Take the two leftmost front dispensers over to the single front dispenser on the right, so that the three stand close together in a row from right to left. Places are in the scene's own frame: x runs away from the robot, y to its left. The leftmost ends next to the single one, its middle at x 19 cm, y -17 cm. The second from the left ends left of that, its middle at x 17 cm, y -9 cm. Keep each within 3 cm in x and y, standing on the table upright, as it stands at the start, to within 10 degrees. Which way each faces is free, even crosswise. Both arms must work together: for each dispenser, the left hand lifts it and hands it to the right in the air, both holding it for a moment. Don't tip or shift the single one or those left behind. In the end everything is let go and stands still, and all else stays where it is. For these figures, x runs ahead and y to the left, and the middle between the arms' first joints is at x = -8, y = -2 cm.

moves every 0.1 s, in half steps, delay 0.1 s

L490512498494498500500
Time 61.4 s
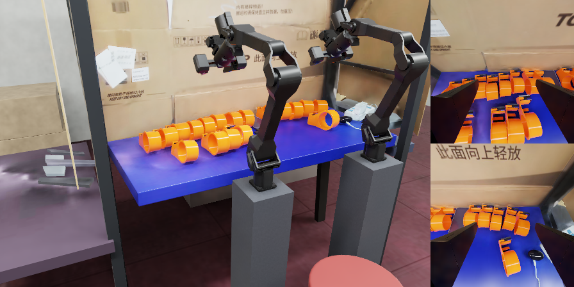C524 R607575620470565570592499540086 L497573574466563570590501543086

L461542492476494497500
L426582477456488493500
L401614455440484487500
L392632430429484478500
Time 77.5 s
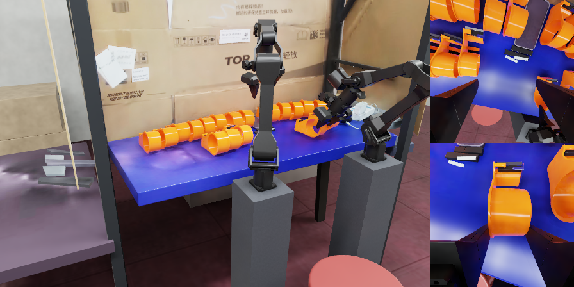C524 R604630582459585534578514561044 L545597583501599512575492565086

R500506500
R500508500
R500508500
R500508500
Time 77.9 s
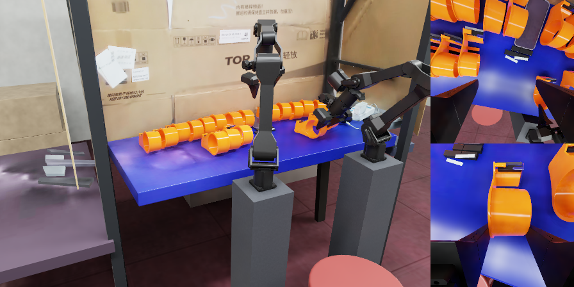C524 R604631582459584534578514561044 L545597583501599512575492565086

R500500500
R500500500
hold
hold
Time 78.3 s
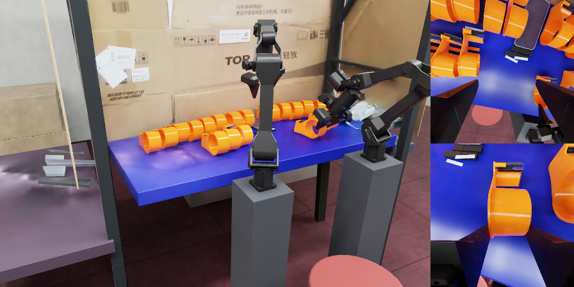C524 R604631582459584534578514561044 L545597583501599512575492565086

R500502500500500500514
R501500499500500500513
R503494497500500500510
R503488497
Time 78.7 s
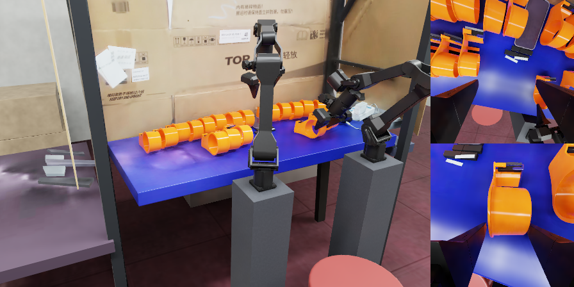C524 R604631582459585534578514561057 L545597583501599512575492565086

R507472493
R513456488
R510444481501500499500
R503438476503498497500
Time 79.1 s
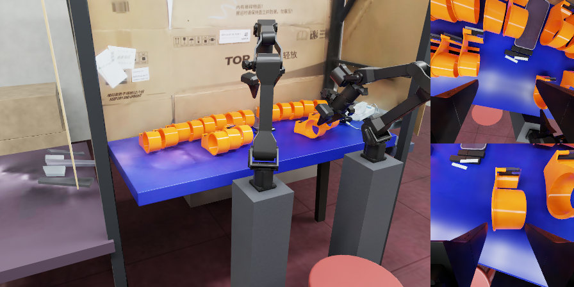C524 R606625580459585534578514561055 L545597583501599512575492565086

R460432474504496496525
R425428476506498495525
R405426475507498493513
R405426475507498493500
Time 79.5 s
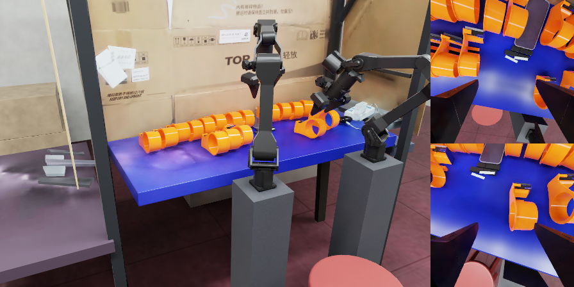C524 R596611575461585535577509563082 L545597583501599512575492565086

R407428473507496493500
R408430475507498493500
R416438478505498493500
R425442482506498495500
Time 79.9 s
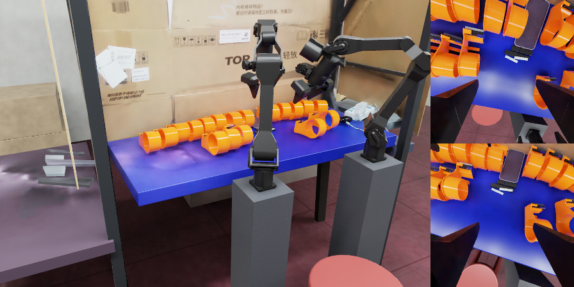C524 R577598570465585539575501566080 L545597583501599512575492565086

R459468491
R486488496
hold
hold
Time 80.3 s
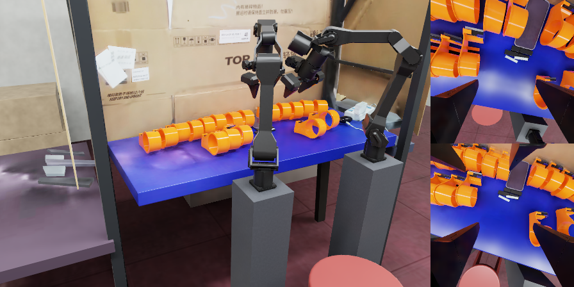C524 R570592569466585540575498566080 L545597583501599512575492565086

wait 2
L493502498
L469510498497502503500
L437522495495506507500
L406532488494508508500
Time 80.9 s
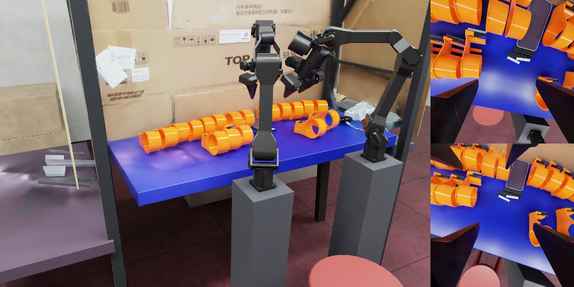C524 R570592569466585540575498566080 L541598583500599511576493565086

L387540478491510508500
L375542465488512508500
L371546452487512509500
L376546439487512506500
